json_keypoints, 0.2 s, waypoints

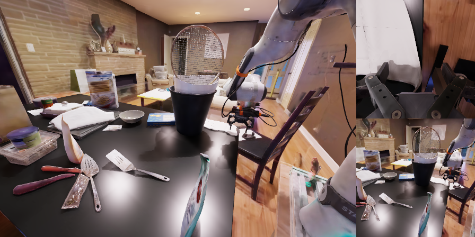R 358 -423 21, 0 0 -100, -98 -22 0, 87. Camera 213 420 431, 54 -74 -41, -79 -61 4
{"arm": {"points": [357.4, -423.2, 141.2, 409.9, -411.0, 21.4, 305.4, -434.5, 21.1]}}

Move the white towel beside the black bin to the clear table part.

{"arm": {"points": [357.6, -423.5, 141.3, 389.6, -415.5, 21.3, 325.6, -430.0, 21.2]}}
